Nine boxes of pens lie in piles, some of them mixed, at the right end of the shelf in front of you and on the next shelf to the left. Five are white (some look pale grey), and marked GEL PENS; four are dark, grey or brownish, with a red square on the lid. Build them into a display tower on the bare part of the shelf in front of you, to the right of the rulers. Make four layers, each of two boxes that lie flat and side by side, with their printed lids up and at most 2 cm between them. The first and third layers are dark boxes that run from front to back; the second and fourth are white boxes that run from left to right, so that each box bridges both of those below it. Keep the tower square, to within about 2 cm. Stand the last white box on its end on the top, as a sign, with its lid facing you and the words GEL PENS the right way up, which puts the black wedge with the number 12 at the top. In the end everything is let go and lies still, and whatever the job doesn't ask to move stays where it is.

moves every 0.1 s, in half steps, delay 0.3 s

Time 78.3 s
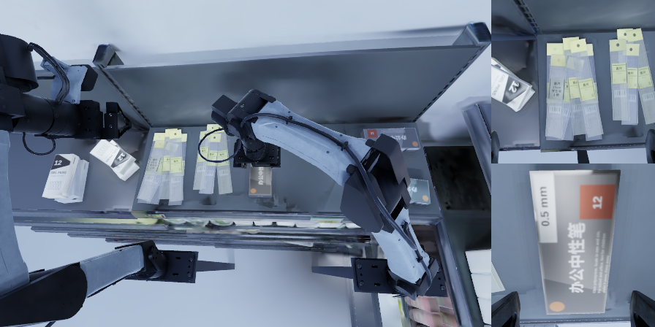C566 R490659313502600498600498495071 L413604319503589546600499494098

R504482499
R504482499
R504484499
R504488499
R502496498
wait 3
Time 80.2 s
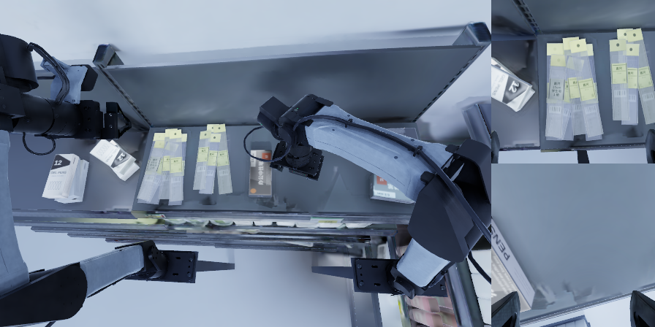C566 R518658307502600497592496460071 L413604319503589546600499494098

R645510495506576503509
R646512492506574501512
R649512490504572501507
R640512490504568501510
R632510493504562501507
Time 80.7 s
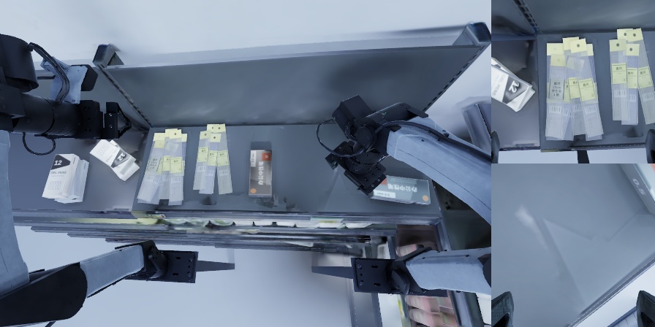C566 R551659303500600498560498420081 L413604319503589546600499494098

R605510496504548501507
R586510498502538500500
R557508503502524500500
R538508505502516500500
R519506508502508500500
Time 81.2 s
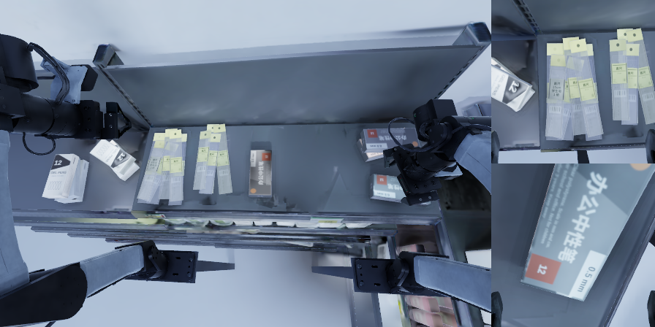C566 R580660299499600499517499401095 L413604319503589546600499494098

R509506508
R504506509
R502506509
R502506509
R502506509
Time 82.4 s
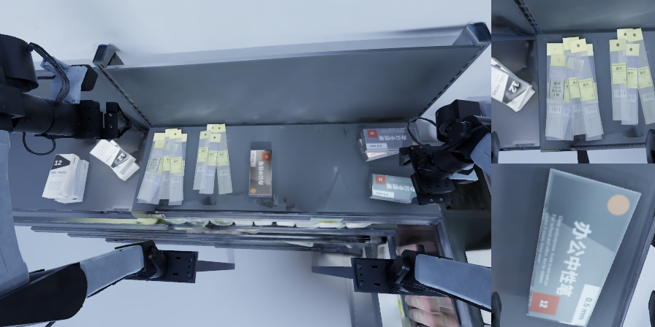C566 R586661300500600500507500400096 L413604319503589546600499494098

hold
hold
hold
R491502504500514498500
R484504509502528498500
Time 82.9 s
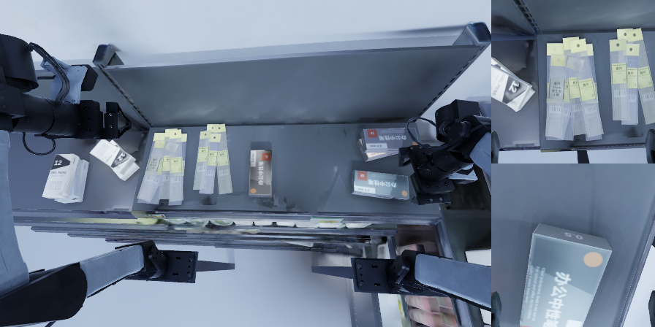C566 R586661300499600500507500400096 L413604319503589546600499494098

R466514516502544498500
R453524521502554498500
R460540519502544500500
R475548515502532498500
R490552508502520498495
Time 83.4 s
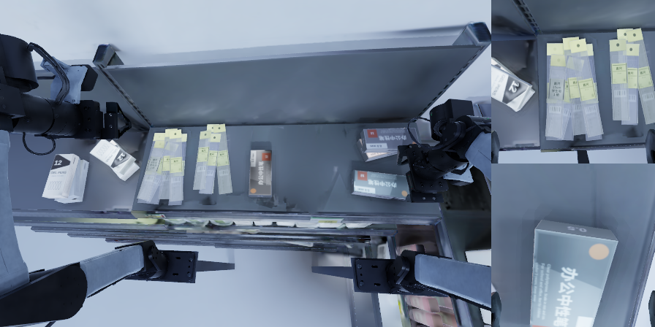C566 R584662302499600501496501400096 L413604319503589546600499494098

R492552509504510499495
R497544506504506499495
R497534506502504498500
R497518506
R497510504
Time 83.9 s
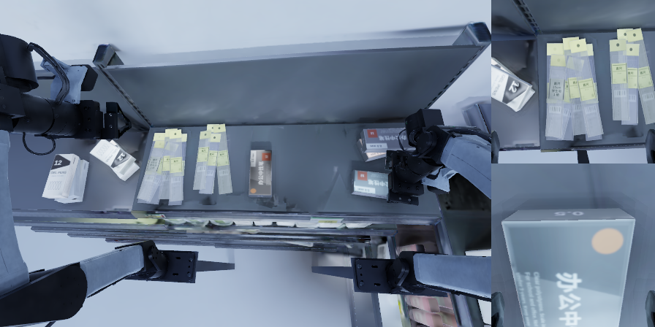C566 R580672302499600499481499402091 L413604319503589546600499494098

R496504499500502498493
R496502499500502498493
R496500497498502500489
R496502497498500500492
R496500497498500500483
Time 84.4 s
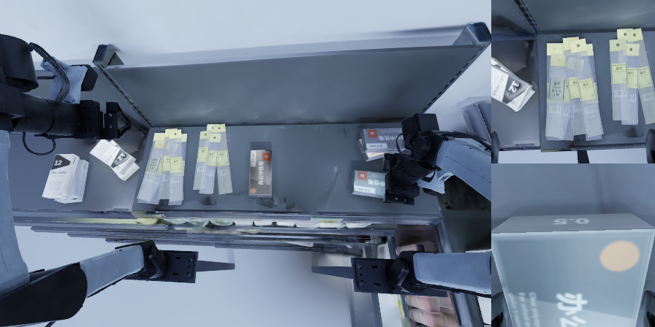C566 R580675303499600500481500402085 L413604319503589546600499494098

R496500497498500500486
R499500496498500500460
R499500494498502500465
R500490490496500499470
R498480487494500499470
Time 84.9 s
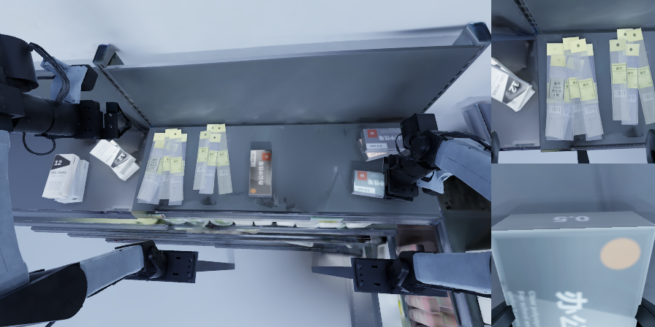C566 R579675303499600500480500402063 L413604319503589546600499494098

R498456487494500499470
R500432490
R503428505504500499490
R504434511509500498490
R504468503
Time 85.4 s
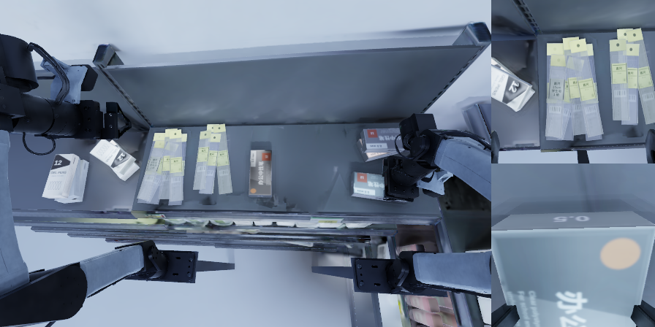C566 R579674301499600496480496402060 L413604319503589546600499494098

R504492499
R504498501
R504496501
R504496503
R504496503
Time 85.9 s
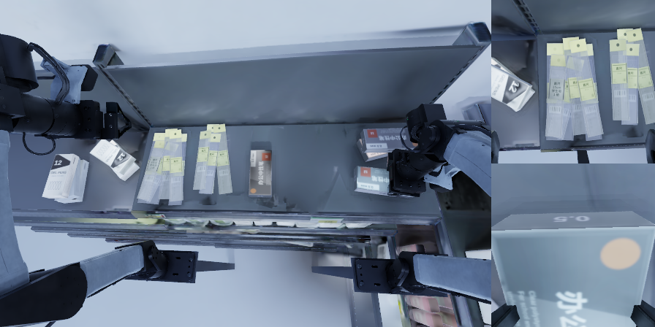C566 R579667302499600499480498402060 L413604319503589546600499494098

R504496503
R504496503
R504496503
R504496503
R504494503
R504494503
R502496502
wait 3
R492494500498492502490 L493506503498494500500
R482490501498484502490 L486514508498488498500
R456476506498462502490 L466536516493474495500
R437460512496444501490 L447556522487462491500
R417448521498428502490 L423582532482444488500
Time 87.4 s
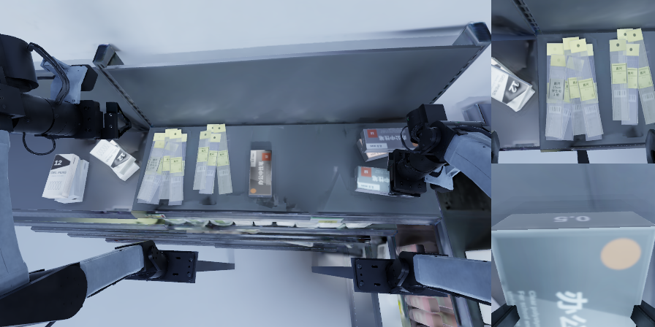C566 R579667302500600499481499402060 L413604319503589546600499495098

R410448521496422501490 L411598538478434488500
R407464519494418499490 L401610540476426487500
R407478517492416498490 L397612539474424487500
R407496519492416498490 L395614537474422487500
R406508521494414497490 L396616535472420488500
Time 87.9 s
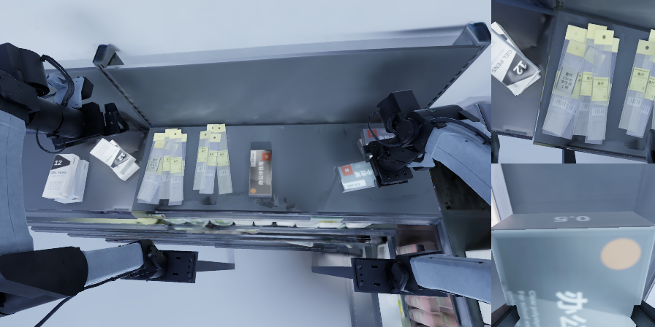C566 R563658307499600503521503402060 L401619323499594533597493523098

R404520522494414497490 L403612530472424488500
R404526524496412497490 L407604529473428491500
R403526530498412500490 L417576527481438494500
R402526534498412500490 L430558523484448497500
R399526536500412502490 L451536513488464498500
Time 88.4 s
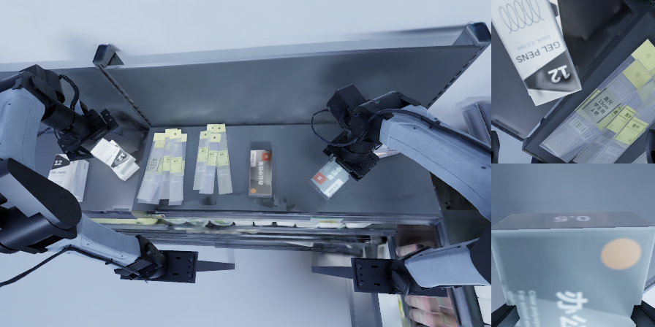C566 R543658310500600500569500428060 L382645329499600509575495566098

R397528535500412502490 L466524508492476500500
R404538530502424502490 L480512498494486501500
R413548530502436502490 L487504495494490501500
R435556518500460500490 L489500496496494501500
R451558513498480500490 L489500494496494501500
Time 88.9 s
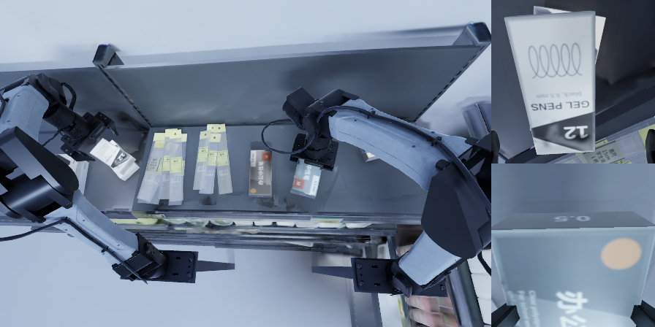C566 R523662315500600500596500474060 L372656333501600501556498583098

R462542509498492500490 L492502490494496501500
R464526509 L492502490494496501500
R471512511 L494502491494496501500
R480508508 L498502491
R489510506 L501500494
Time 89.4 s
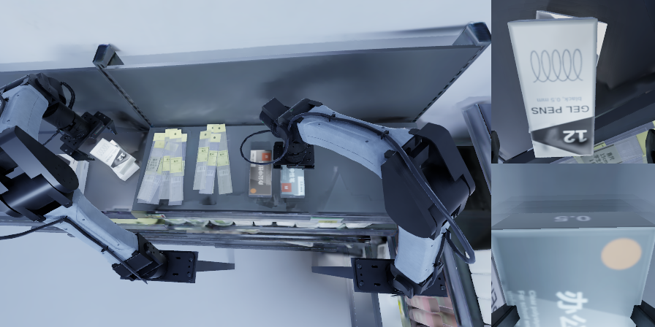C566 R513671317501600499600499494060 L371656334500600501554499584098

R491512504
R491512504
R493510503
R496506501
R496502501
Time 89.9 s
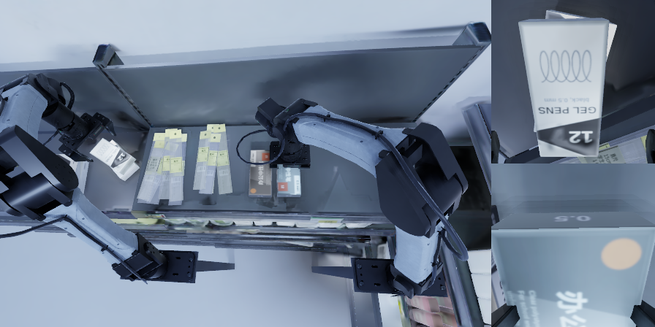C566 R511671318501600500600499495060 L370656333500600499553501585098

hold
hold
hold
hold
hold
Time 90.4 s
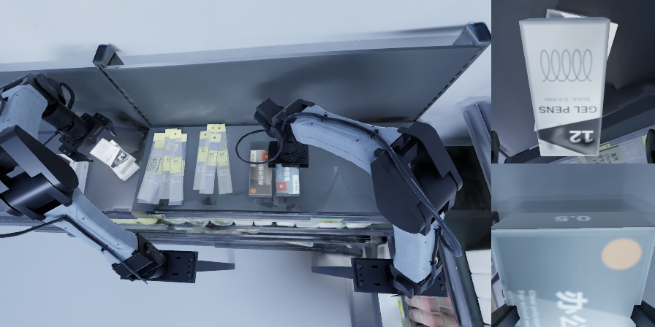C566 R510672318501600500600499495060 L370656333500600499553501585098

R498508500 L498510502502500500500
R498514500500498502490 L495520503504500501500
R498520500 L494538501
R501524496 L496558497
R503524493 L497564495502500500492
R506520489 L496566497502500500492
R506514491 L496554499504500501492
R506510489 L496544499
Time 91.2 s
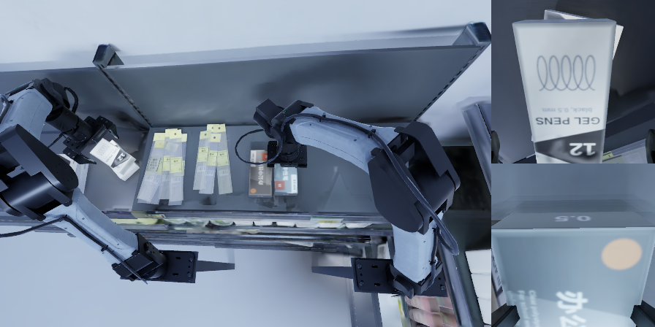C566 R509674319500600501600500495060 L370661332500600499553501585096

R509510487 L496528499502500500495
R509512487 L498518500
R508510489496500497514 L498512498500500498494
R508508489496500497510 L498508498
R508508489494500497511 L499508496500500498491
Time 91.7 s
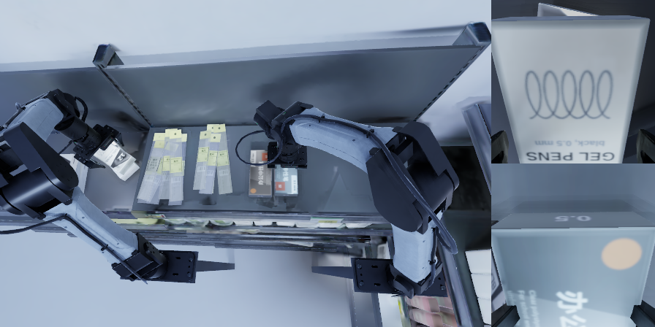C566 R509675319500600501600500495060 L370669332500600499553501585085

R506504491 L499508496500500500493
R508490491 L500506498502500500483
R511478488495500495500 L503504496500502498486
R513442486493500495500 L503502496500502498462
R512408488495500495500 L503500496500502498467
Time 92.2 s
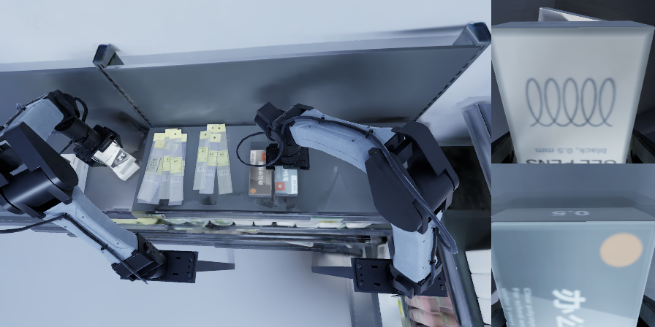C566 R509676318500600500600500495071 L370670332500600499552501585071

R507378495 L503490494498502498468
R505364497 L506480491496502497468
R504382499504500503500 L506458491496500497469
R505408497 L506434491
R510452492502500500500 L502428498500500500490
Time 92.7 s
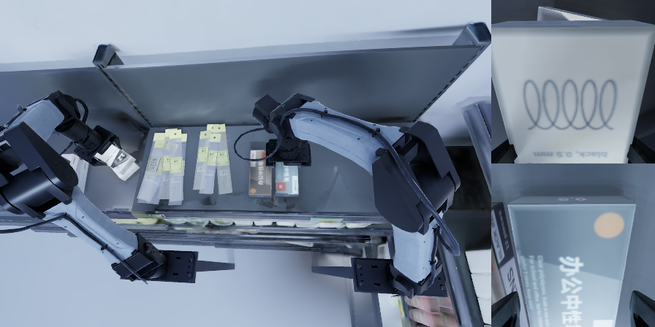C566 R510667318502600497600498495071 L370671331500600499552501585062

R507478493 L497430507
R507486495 L499454506506500503490
R505484497 L500474502
R502480500 L502480502
R502478502 L502480502
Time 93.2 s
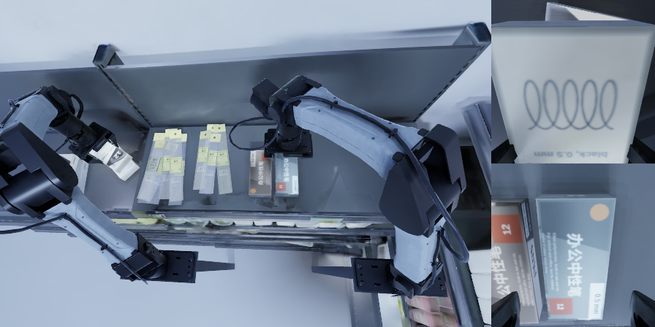C566 R509657318501600498600499495071 L370665331502600497553502585062

R502478502506500503500 L499476504506500503490
R500478502506500503500 L499476504506500503490
R500478502 L499476504506500503490
R502484502 L499478504506500503490
R502492500 L499480504506500503490
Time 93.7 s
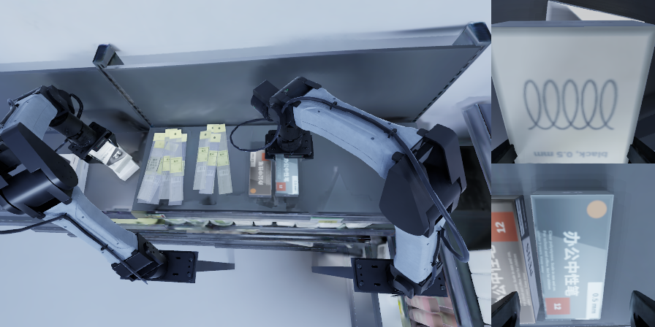C566 R510658318502600497600498495071 L370665331502600496553502585062

R502498500 L499486504
L500494502
hold
hold
hold
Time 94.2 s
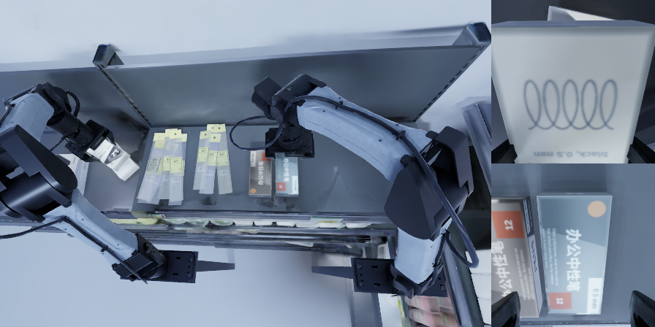C566 R510655318500600499600500495071 L370662331500600499553501585062

R511500504500508500500 L510500502500508500490
R521500508502516500500 L520500502500516500490
R552500514504536503500 L551500500500536500490
R575498523507554505500 L580500495500552500490
R606496533509574508500 L615498494502570500490
R619494539511584508500 L629498496502580500490
R623498538511588508500 L633500495502584500490
R623500538511588508500 L633502497502586500490
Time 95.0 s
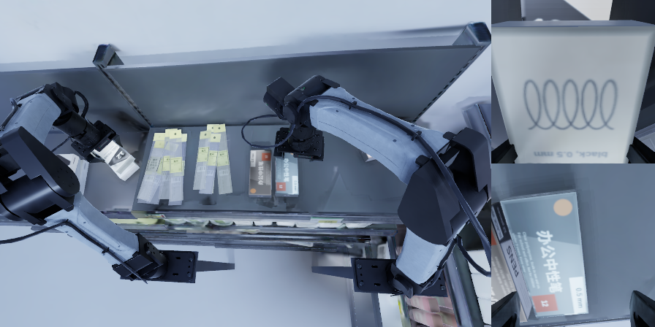C566 R518655318500600499598500479071 L378662330501600498565501576062

R621502536509588508505 L631504495502586500490
R623502536509586506505 L632504493502586500490
R623502536509586506511 L632504491502586500490
R626502532509588506508 L632504491502586500490
R626502532509586506512 L630506490500586500490
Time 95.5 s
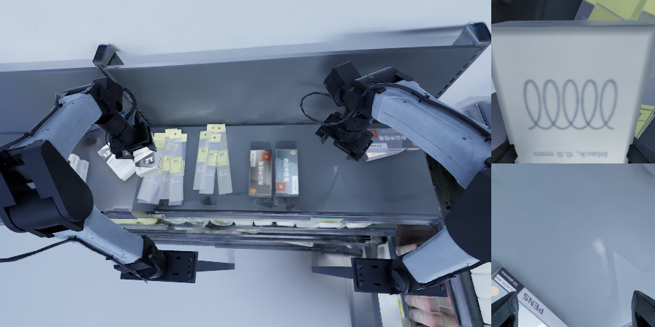C566 R545654323498600504572504430075 L406661329500600498595500530062

R627502531509586506508 L630506490500584500490
R611502527509574506509 L630506490500584500490
R595502523507564505505 L630504490500584500490
R566504519505546505505 L631504495500586500490
R544504517504532503500 L631508497498586502490
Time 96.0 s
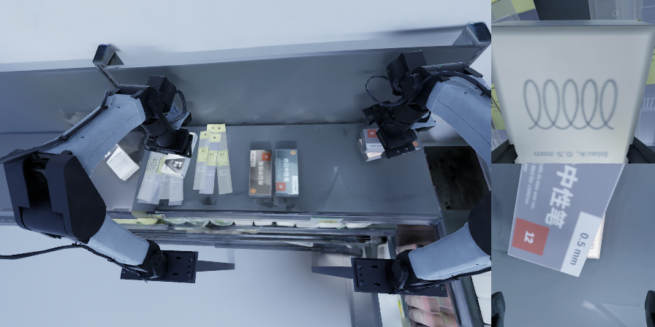C566 R572654329499600509523509403092 L435660326500600499597500474062

R521504516504518503500 L632514493495586503490
R511504516504510503500 L631516489495588505490
R507504516502506502500 L629514486495588505490
R505504515 L627514486495588505490
R505504515 L627514488495586505490
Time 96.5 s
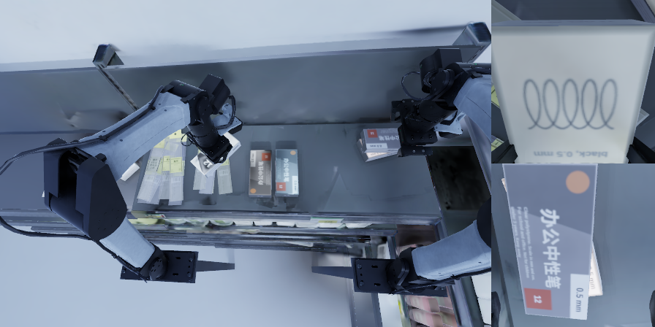C566 R583654330500599511499511401097 L463659325501600501567500426062

R505506515 L626516490495586507490
R504508511 L610524491497574506490
R501508506 L591534491497562506490
R499504504 L549542489495538507490
L524548492495522507490
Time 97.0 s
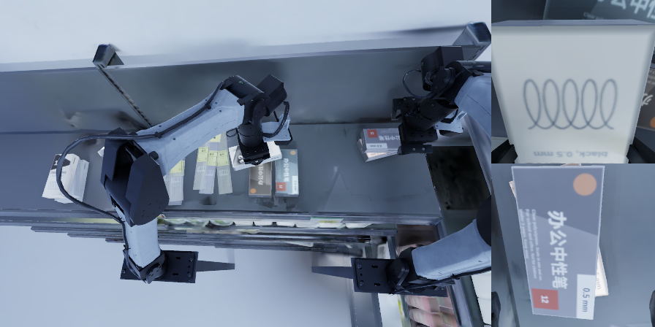C566 R584654331501599512498512401097 L492658323502600501519501402062

L507540495495512507490
L505532497497506506490
L502530498497504506490
L502530498497504506490
L502530498497504506490
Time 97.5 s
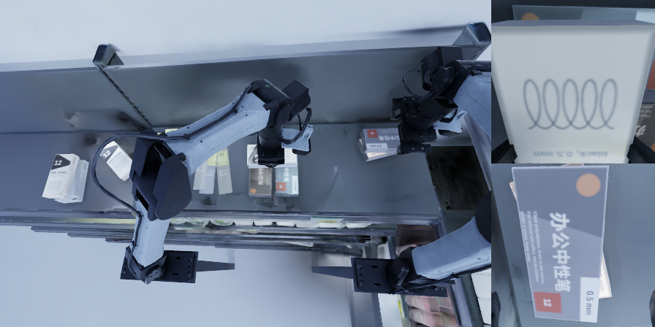C566 R584654332500599512497511401097 L501661322502600501499501400062

L502530498497504506490
L502526498
L504516499
L504504499
hold
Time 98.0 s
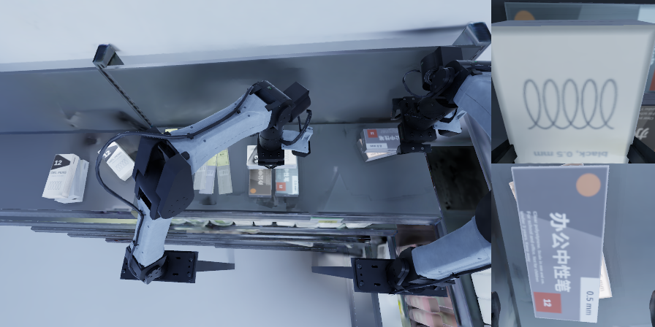C566 R584655332500599511497511401097 L500663322499600499498499400062

hold
hold
L500508502
L502516502500498498490
L502524500
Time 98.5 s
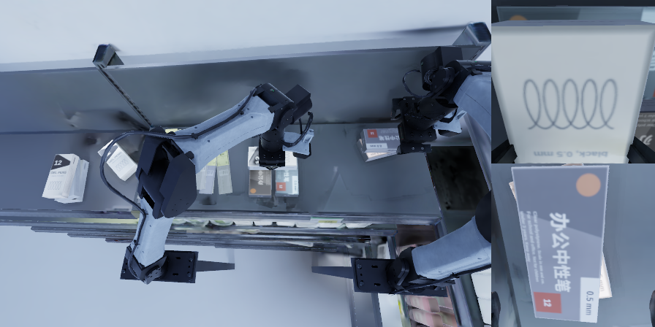C566 R584655332500599511497511401097 L501665322499600499497499400062

L498532498
L496522497
L498514498498498502490
L496508497
L496508497
L496508497
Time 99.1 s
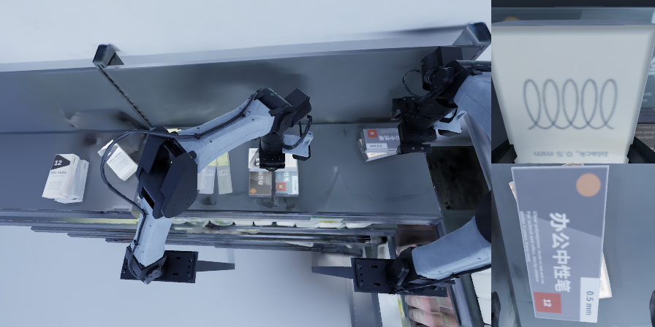C566 R584655332500599511497511401097 L501668322499600500497500400062

L498508500
L498508500498498500514
L498508500498500500505
L496508497498500502507
L495506495
L492490490497500504500
L490476490495500503500
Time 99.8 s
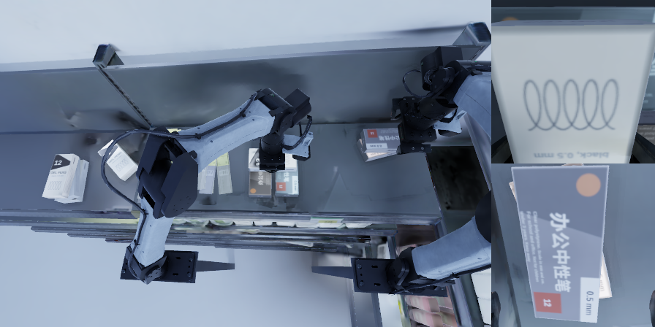C566 R584655332500599511497511401097 L501668322499600500497500400070

L486442487495500505500
L488408489495500505500
L493384493
L491380492498500502500
L488412489497500504500
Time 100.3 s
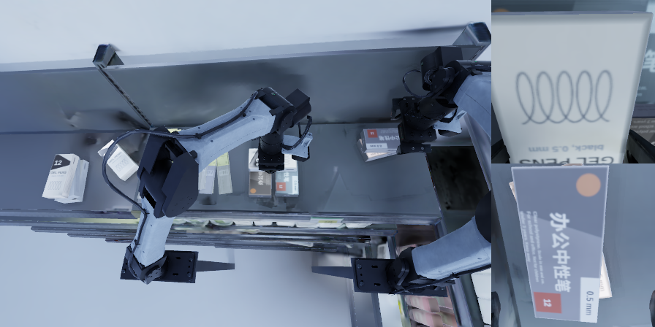C566 R584655332500599511497511401097 L501666321498600498497498400069

L488442489495500503500
L486480489495500505500
L490506490495500505500
L492508490
L493506493
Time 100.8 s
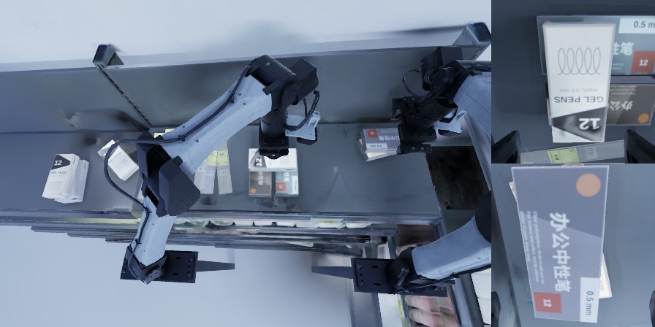C566 R584655332500599511497511401097 L503647323501600501497501400069

L496498497
L498496500
L498496498
L498496498
L498496498
L498496500
L498496500
L498496500
L498496498
L500496498
L500494500
L500492500
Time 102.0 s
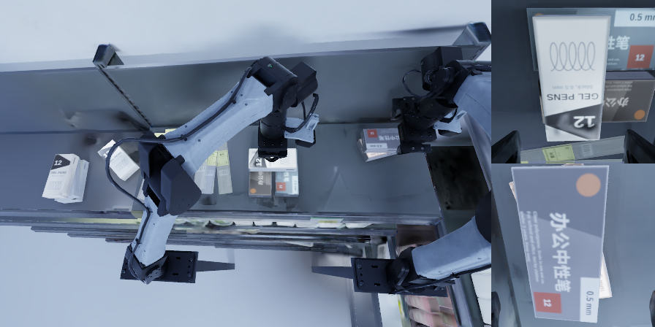C566 R584655332500599511497511401097 L501649322498600499497499400069

L500492500
L502492500
L502494500
L502494500
L500494500
L500494500
L502494500
L502494500
L502494500
L500494500
L500494500
L500496500
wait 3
L493504505500492498500
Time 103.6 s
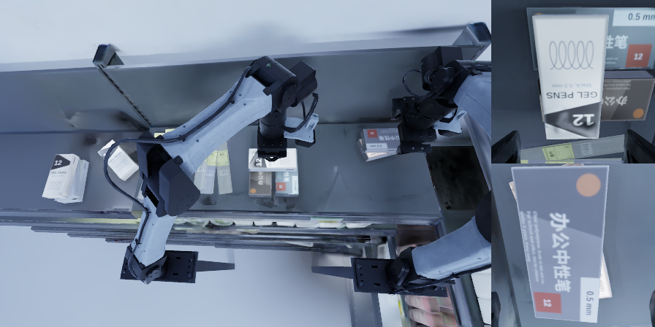C566 R584655332500599511497511401097 L501648322499600499497499400069

L486504508503484496500
L458508508503466496500
L432512515503448496500
L398514521502430498500
L383516526503418496500
L375520525504414499500
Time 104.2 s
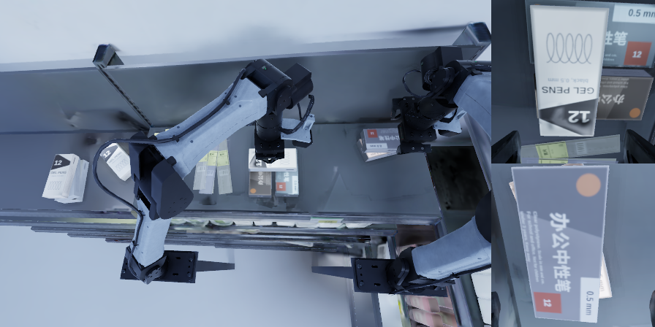C566 R584655332500599511497511401097 L498648321499600499504499400069

L373522522504414499500
L374524520504414499500
L372526520502414498500
L370526520502414500500
L372526518502414500500
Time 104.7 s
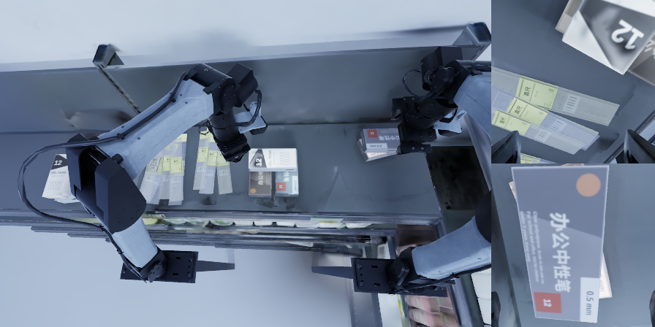C566 R584655332500599511497511401097 L471650323499600498552499415069

L371526516502414500500
L371526514502414500500
L369526513500416502506
L369528513500416502506
L367528511500416502508
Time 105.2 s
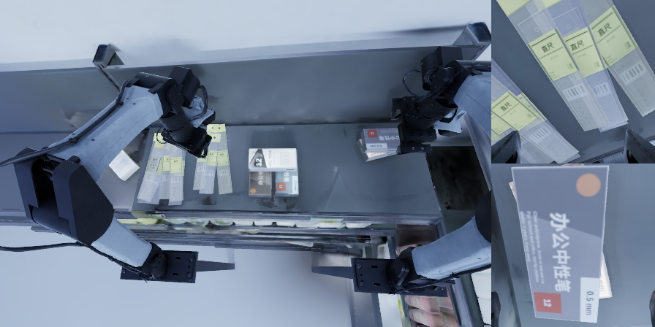C566 R584655332500599511497511401097 L443654326500600499590500456069

L366530509498416502505
L368528507498416502508
L368532507496416501505
L368536507494416501508
L367538513494414499505
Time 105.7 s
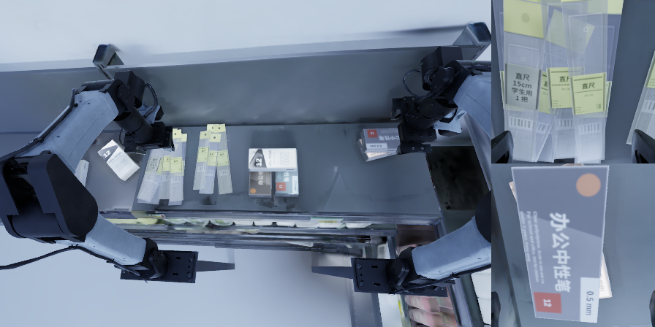C566 R584655332500599511497511401097 L415656329500600501599500511081

L369536515496416499508
L369534515496418501505
L386532513496430501506
L402532510494440499500
L432528505494458499500
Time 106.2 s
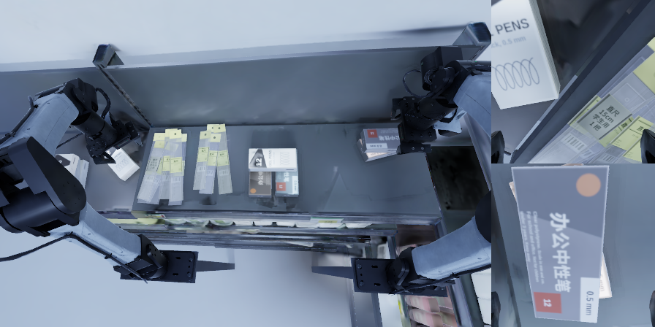C566 R584655332500599511497511401097 L387660329501600500579499562093

L453526501494470499500
L476526495492482498500
L489524496492490498500
L493524497492494498500
L493524495492496498500
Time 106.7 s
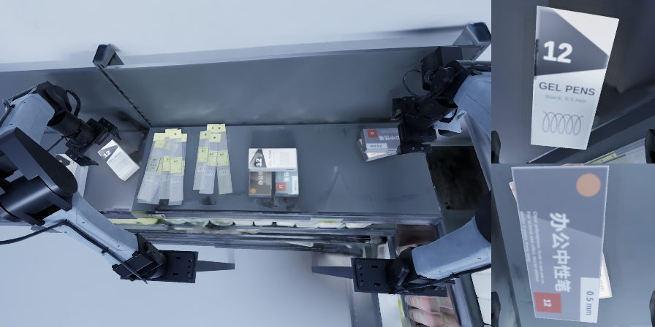C566 R584655332500599511497511401097 L371661332499600503556498583097

L493524495492496498500
L493524495490496498500
L493522495492496498500
L495512495
L497504493
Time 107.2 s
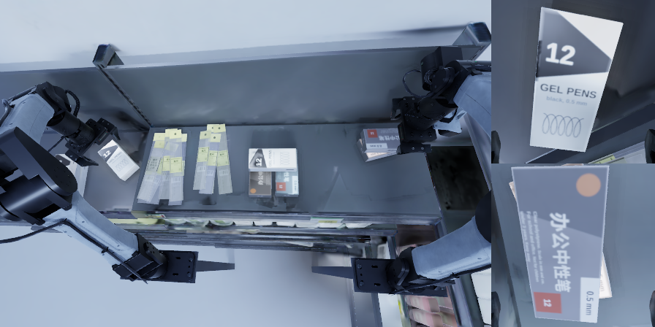C566 R584655332500599511497511401097 L371662332500600502554499584097

L499500496
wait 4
L498508502500516502500
L495518505502530502500
L495536507504538503500
L495556507504542503500
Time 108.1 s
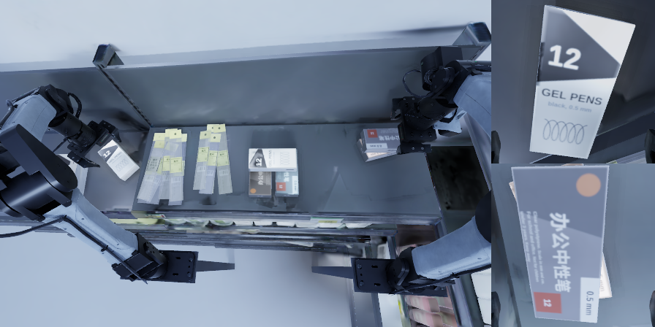C566 R584655332500599511497511401097 L370664331501600499553500585097

L497570504500532502493
L498572502500520500493
L498558502502512500493
L500544502502508500500
L499528504502506502495
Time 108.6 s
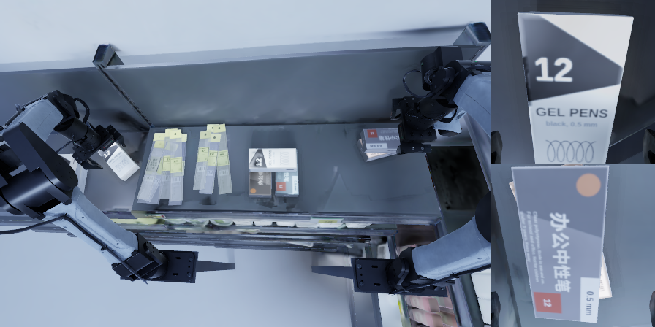C566 R584655332500599511497511401097 L370671331501600499566500575093

L500520502
L500516500500504500494
L502514498500504500495
L502512498500504500490
L502514498500504500493
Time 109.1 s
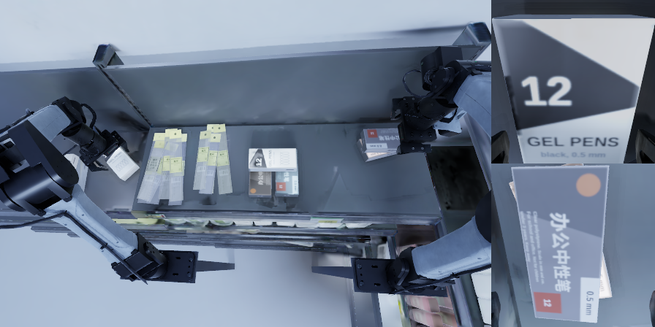C566 R584655332500599511497511401097 L370676332500600499568500573084

L503510496500504500483
L502506498500502500486
L502504500500502500462
L502502498498502498468
L505492495498502498472
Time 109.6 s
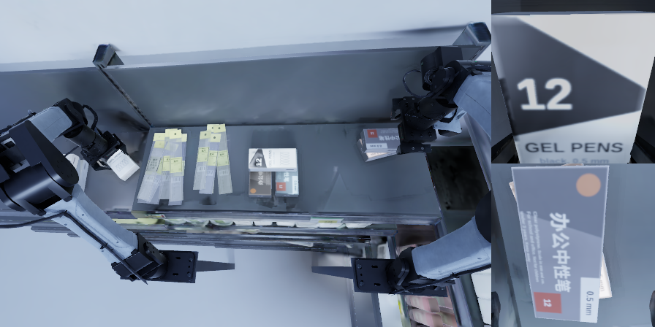C566 R584655332500599511497511401097 L370678331501600499569500572065

L505482493496500497473
L505458495498500498473
L505434495498500498473
L500426502
L494424511506500503490
